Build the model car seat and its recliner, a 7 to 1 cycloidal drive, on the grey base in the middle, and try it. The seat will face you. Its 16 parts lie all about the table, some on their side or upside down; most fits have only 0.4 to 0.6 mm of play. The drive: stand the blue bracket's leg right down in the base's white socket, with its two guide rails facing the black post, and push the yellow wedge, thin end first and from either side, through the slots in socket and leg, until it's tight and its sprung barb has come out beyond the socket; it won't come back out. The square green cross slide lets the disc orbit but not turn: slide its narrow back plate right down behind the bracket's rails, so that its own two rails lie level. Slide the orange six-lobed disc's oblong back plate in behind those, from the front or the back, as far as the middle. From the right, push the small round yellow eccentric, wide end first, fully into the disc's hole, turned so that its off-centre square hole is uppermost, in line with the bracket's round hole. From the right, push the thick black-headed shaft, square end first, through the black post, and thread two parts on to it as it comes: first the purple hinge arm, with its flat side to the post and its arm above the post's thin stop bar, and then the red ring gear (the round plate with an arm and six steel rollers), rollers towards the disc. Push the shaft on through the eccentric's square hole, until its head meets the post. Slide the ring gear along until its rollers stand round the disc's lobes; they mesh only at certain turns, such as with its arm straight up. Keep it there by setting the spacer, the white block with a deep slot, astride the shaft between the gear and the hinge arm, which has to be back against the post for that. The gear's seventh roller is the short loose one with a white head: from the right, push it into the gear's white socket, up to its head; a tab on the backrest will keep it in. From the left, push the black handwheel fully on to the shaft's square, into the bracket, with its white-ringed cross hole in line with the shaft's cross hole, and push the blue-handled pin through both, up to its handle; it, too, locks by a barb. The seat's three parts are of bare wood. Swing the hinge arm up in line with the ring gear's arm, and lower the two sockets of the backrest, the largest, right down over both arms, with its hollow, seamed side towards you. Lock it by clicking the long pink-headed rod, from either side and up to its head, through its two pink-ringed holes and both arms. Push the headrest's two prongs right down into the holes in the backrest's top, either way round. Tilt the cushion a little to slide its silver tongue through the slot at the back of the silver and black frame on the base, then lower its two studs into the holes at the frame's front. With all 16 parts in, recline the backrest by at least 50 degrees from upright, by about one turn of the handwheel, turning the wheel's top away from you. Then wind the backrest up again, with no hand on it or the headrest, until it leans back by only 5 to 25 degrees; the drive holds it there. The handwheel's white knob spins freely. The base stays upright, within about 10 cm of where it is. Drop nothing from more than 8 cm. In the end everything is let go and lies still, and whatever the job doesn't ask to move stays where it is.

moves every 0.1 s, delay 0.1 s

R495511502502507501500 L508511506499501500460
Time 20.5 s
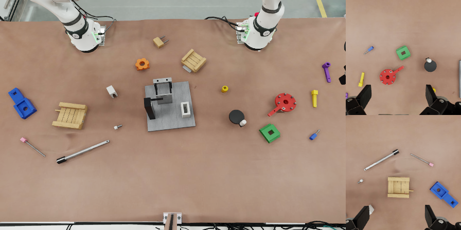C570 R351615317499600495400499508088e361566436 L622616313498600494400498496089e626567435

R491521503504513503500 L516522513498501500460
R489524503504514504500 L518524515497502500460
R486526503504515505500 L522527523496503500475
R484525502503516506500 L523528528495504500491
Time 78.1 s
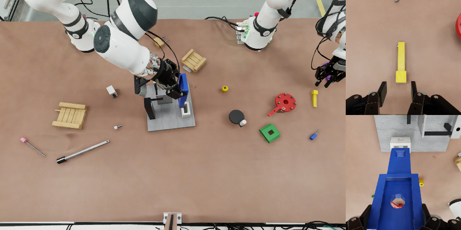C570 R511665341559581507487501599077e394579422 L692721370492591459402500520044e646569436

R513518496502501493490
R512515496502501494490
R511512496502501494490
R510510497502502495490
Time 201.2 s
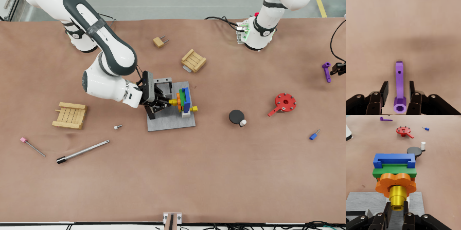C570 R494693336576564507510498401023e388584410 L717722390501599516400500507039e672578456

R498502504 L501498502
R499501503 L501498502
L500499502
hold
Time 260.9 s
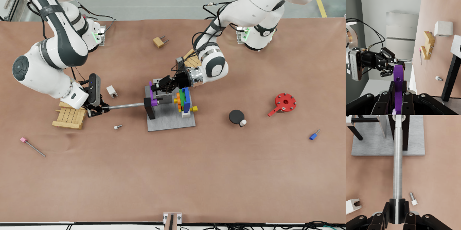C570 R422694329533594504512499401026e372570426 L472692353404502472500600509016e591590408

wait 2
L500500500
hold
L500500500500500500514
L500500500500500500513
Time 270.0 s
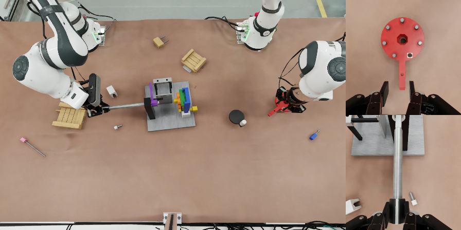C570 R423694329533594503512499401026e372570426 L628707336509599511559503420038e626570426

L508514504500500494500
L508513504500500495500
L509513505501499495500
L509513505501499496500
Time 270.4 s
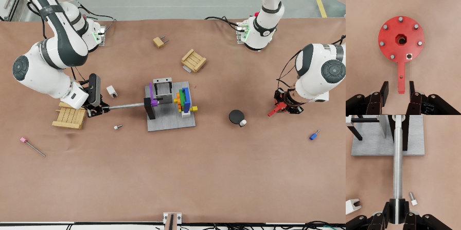C570 R423694329533594503512499401026e372570426 L628711336510599510559502419038e626571424

L509512505501499496500
L509510504501500496500
L509507504500500495500
L509505504500500495500
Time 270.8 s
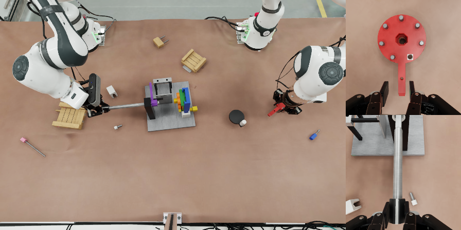C570 R423694329533594503512499401026e372570426 L628713337510599511559503419038e626572422

L509503504500499495500
L509503504501499496500
L509503504501499496500
L507503504501500497500
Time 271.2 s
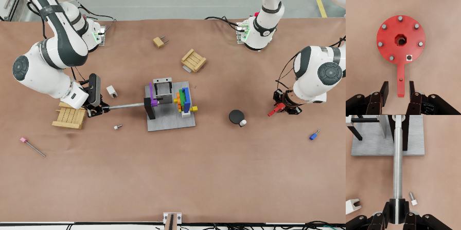C570 R423694329533594503512499401026e372570426 L629714337511599510559502419038e626572422

L504502504
L502501502
hold
hold
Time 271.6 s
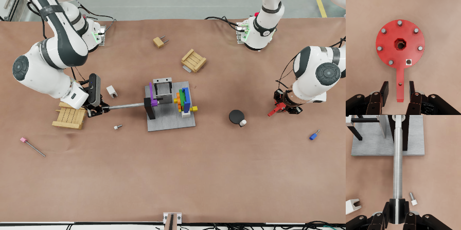C570 R423694329533594503512499401026e372570426 L630714338513598511559501419038e626572422

hold
L501508501
L502516501
L502522502
L502524501
L501519500
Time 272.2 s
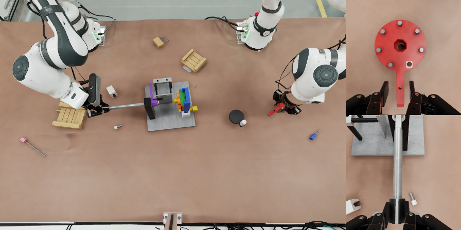C570 R423694329533594503512499401026e372570426 L631718338514598512559501419038e626573420

L501516499
L501512499
L501510498
L501508498
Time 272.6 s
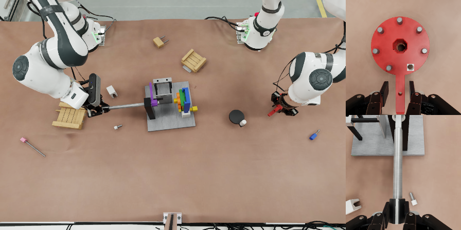C570 R423694329533594503512499401026e372570426 L631723339514598512559502419038e626575416

L501508499
L501509499
L501508499
L501507499
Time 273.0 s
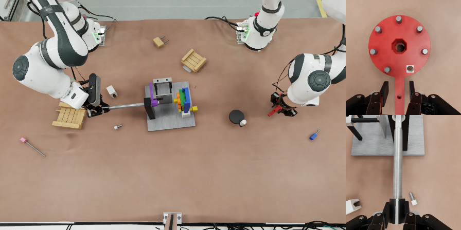C570 R423694329533594503512499401026e372570426 L632725339514598512559502419038e626576415

L500505499
L500502498
L500501498
hold
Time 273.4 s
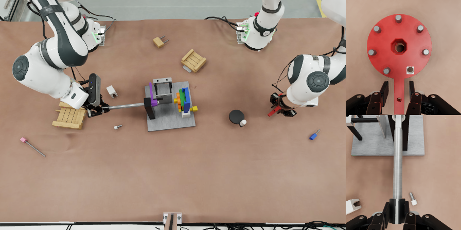C570 R423694329533594503512499401026e372570426 L632727339514598512559502419038e626576414

hold
hold
hold
hold
hold
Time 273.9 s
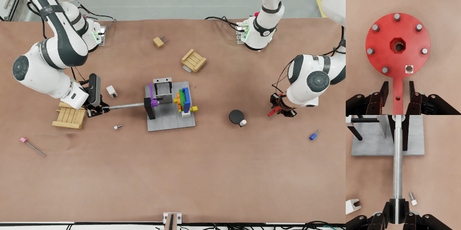C570 R423694329533594503512499401026e372570426 L632727339514598511559501419038e626576414

hold
hold
L500500500500500500462
L500500500500500500462
L500500500500500500464
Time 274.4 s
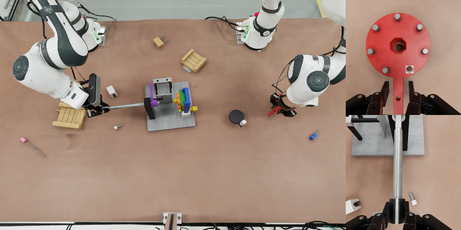C570 R423694329533594503512499401026e372570426 L632727339514598511559501419027e626576414

L500500500500500500482
L500500500500500500484
L500500500500500500484
L500500500500500500484
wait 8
L499482500
L498464500499500501490
L493442500497502507490
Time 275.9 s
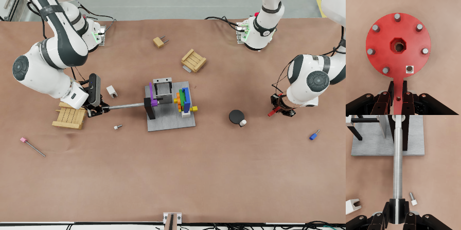C570 R423694329533594503512499401026e372570426 L632727338514598511559501419017e626575415

L487423501495503513490
L481412505494505518490
L485431510496505514490
L482433513496505515490
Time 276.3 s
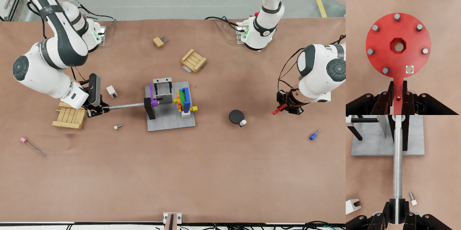C570 R423694329533594503512499401026e372570426 L630710335505600505557502418017e627570425

L470437513495506518490
L459434510494507521490
L448435508493508522490
L440436508492508522490
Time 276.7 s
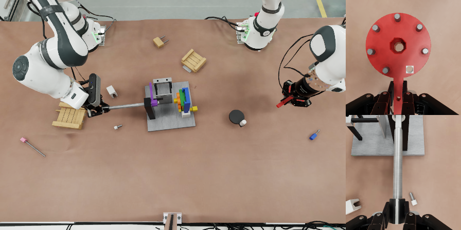C570 R423694329533594503512499401026e372570426 L623693336490599500554506416017e627566439

L438446508493508521490
L439455508493507519490
L442462507494507518490
L457472507495506513490
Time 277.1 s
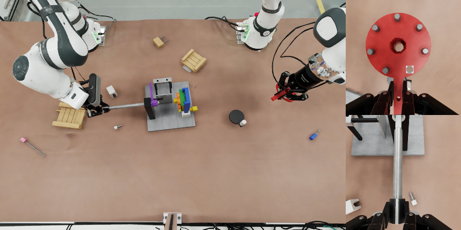C570 R423694329533594503512499401026e372570426 L608680336473596494549509413017e626564448

L457473506495506513490
L454471506495506515490
L447468505494506517490
L457471506495505514490
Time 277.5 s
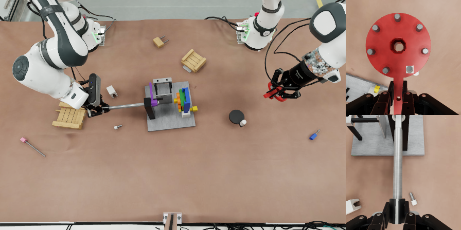C570 R423694329533594503512499401026e372570426 L598676336463593492545510411017e625564451

L456471506494506514490
L452470506494506515490
L446468506493506517490
L456472506494505514490
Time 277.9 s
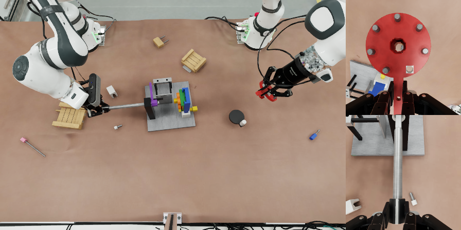C570 R423694329533594503512499401026e372570426 L587672336454588490541512410017e625564452

L456472505493505514490
L453471504493505515490
L447469503492505516490
L458473503493505513490
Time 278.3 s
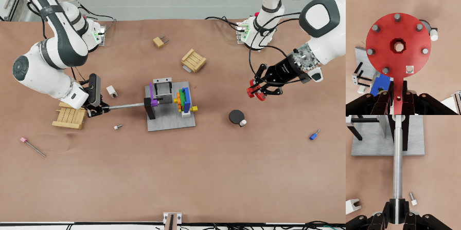C570 R423694329533594503512499401026e372570426 L575669336444582489537513408017e625564453

L457472501492504513490
L454470499491504515490
L447468498491504516490
L458472498492504513490
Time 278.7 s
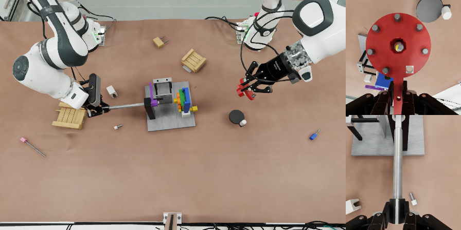C570 R423694329533594503512499401026e372570426 L564665337436576488533513406017e624564453

L456473497492504513490
L453471495492504515490
L447470494491504516490
L456474493492503513490
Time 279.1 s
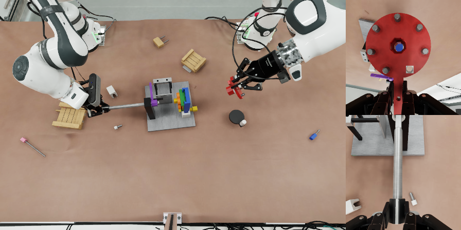C570 R423694329533594503512499401026e372570426 L554661338428568487529512405017e624564453

L455475491492503513490
L452475490492503514490
L445473489492504516490
L455477489493503513490
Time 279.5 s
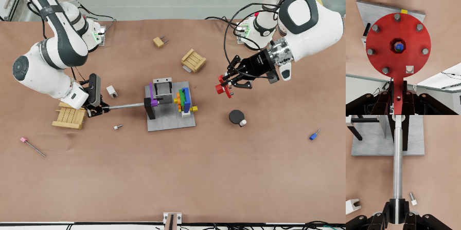C570 R423694329533594503512499401026e372570426 L543657339421560487525511404017e623564452

L454476489493503514490
L451474489492503515490
L445471490491504517490
L455474491493503514490
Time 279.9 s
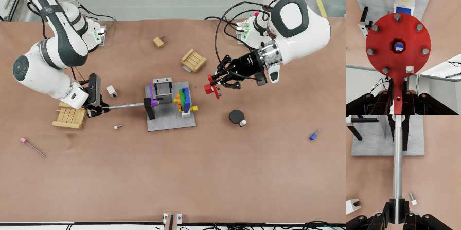C570 R423694329533594503512499401026e372570426 L532654338416552486521509403017e621564448

L453473491493503514490
L451470491493503516490
L445467491492504518490
L455472492493504515490
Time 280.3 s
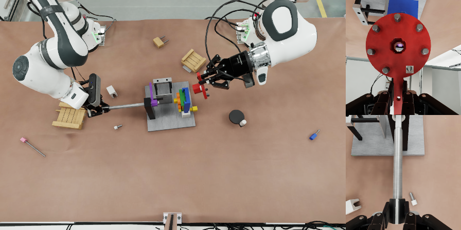C570 R423694329533594503512499401026e372570426 L521651338411543487518508402017e619565444

L453473491492503515490
L451472490492503516490
L445469491491503518490
L455473491493503515490
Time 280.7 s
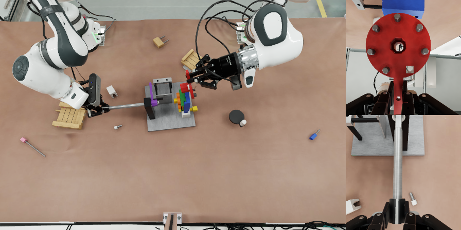C570 R423694329533594503512499401026e372570426 L509648338407534488514505401017e616566439

L455484491493502513490
L455493490494501513490
L455497490494501512490
L464504491495501511490
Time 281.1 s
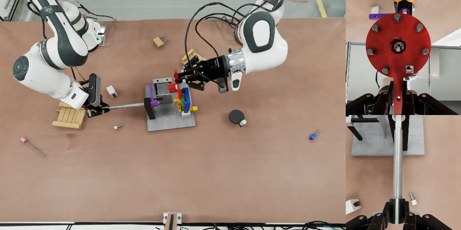C570 R423694329533594503512499401026e372570426 L499649338404526490511503401017e612569433

L475506490495500509490
L484505489495499508490
L488500489496499508490
L489494490496499508490
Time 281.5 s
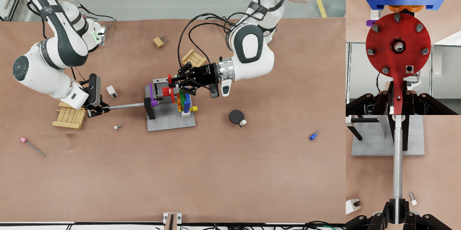C570 R423694329533594503512499401026e372570426 L494657338403524492509503400017e609572427

L489490490496498508490
L490488489495498508490
L491487489495498508490
L491488489495498507490
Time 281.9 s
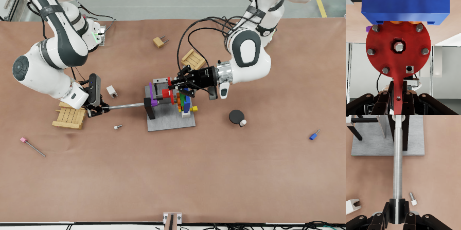C570 R423694329533594503512499401026e372570426 L493661339403524492509503400017e607573424

L492491489496498507490
L492492489496498507490
L492489489496498507490
L492484488495498507490
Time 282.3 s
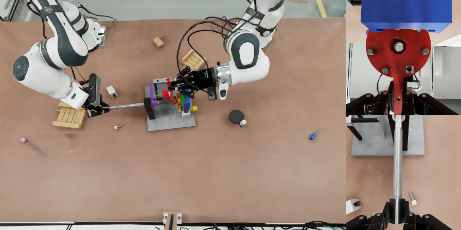C570 R423694329533594503512499401026e372570426 L493664339403524492509503400017e607574423

L492481488495498507490
L492480488495498507490
L492480488495497507490
L492480488495497507490
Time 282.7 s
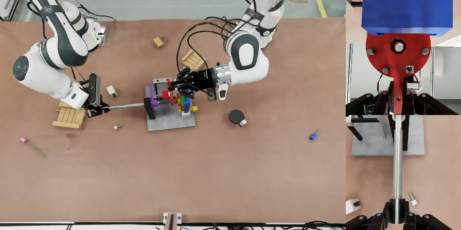C570 R423694329533594503512499401026e372570426 L493664339403523492509503400017e607574423

L493483489496498506490
L495489493498499504490
L497495496
hold
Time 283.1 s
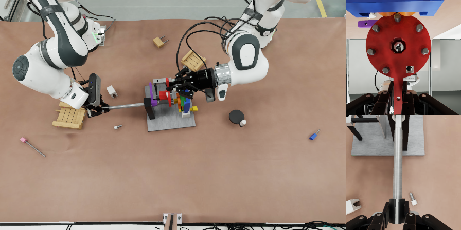C570 R423694329533594504512499401026e372570426 L491659336402518490511500401017e607574422

hold
hold
hold
hold
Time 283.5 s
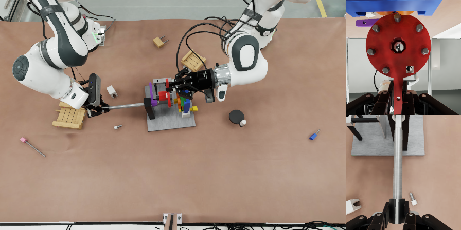C570 R423694329533594504512499401026e372570426 L491659335402517489511500401017e606574422

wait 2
L500505502
L501510502
L501516502
L500521502
L501523502
L501523501
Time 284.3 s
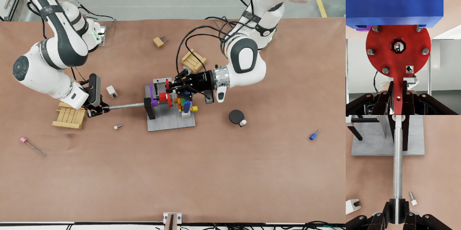C570 R423694329533594504512499401026e372570426 L491663336402518489511500401017e606575420

L501522501
L501520501
L500514500
L500512500
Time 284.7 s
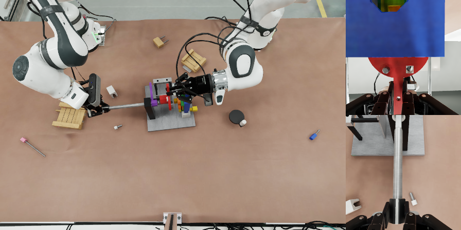C570 R423694329533594504512499401026e372570426 L491670336402518489511500401017e604578417

L500510500
L500509499
L500510499
L500510499
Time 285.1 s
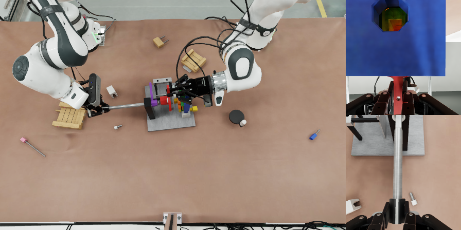C570 R423694329533594504512499401026e372570426 L491673336402518489511500401017e604579416

L499509499
L499508499
L499506499
L499504499
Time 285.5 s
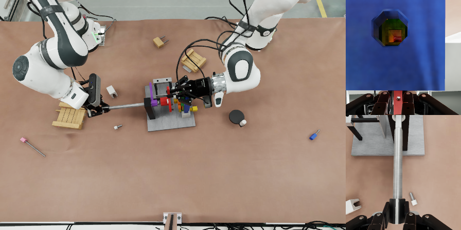C570 R423694329533594504512499401026e372570426 L491675336402518489511500401017e603580414

L500502500
L500501500
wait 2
L499501499
hold
L498500499
L498500499
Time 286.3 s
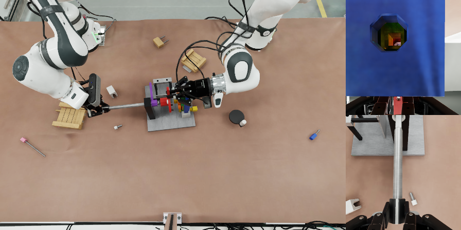C570 R423694329533594504512499401026e372570426 L491676336402518489511500401017e603580414

L498500500
L497500500
L497500500
L497500501
L497501501
L497501501
L497501501
L497500502
L498500502
L498500501
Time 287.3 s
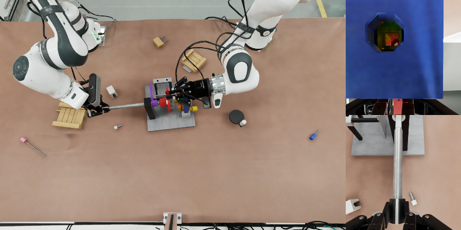C570 R423694329533594504512499401026e372570426 L490676335402517489511500401017e603581413

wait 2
L499501500
L498501500
L498501499
L497501499
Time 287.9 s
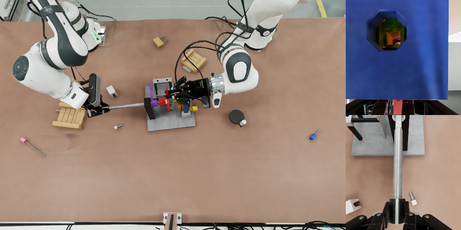C570 R423694329533594504512499401026e372570426 L490676336402517490511500401017e602581413

L497501499
L496501499
L495501499
L495501499
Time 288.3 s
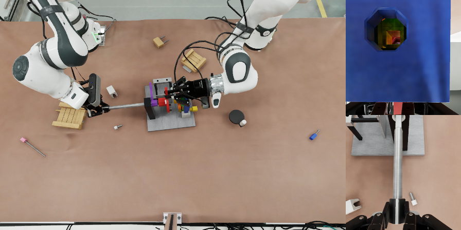C570 R423694329533594504512499401026e372570426 L489676336402517490511500401017e602581413

L496501499
L497501499
hold
hold
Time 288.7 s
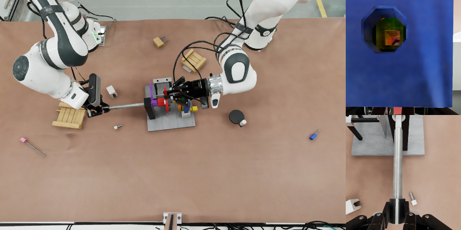C570 R423694329533594504512499401026e372570426 L488676335402517490511500401017e602581413

hold
hold
hold
hold
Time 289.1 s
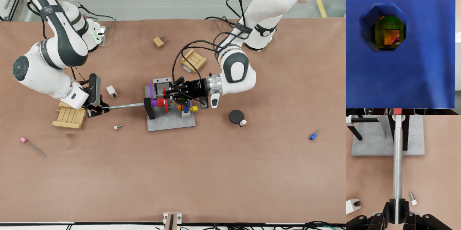C570 R423694329533594504512499401026e372570426 L488676335402517490511500401017e602581413

hold
R503500500 L501500500500499501490
R506500501 L502500500500499502490
R512500501
R518500502 L502499501
R525500502 L503499501
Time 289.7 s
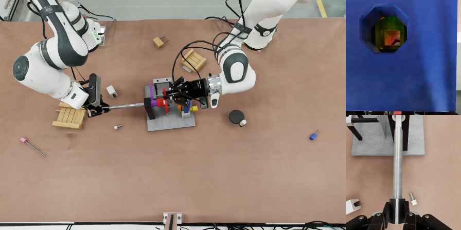C570 R423694329533594504512499401026e372570426 L488676335402517489512501401017e601581413

R529501503 L503499501
R530502502 L503499501
R528502501 L502499501
R523503500 L502499500
